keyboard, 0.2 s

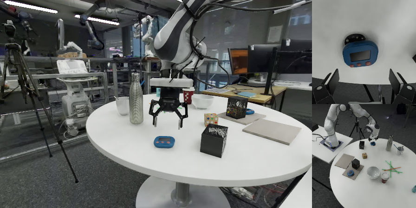R 43 236 519, -8 94 -33, 97 0 -23, 87. Camera 300, 0 26 97, 100 -1 0

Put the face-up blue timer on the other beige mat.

-
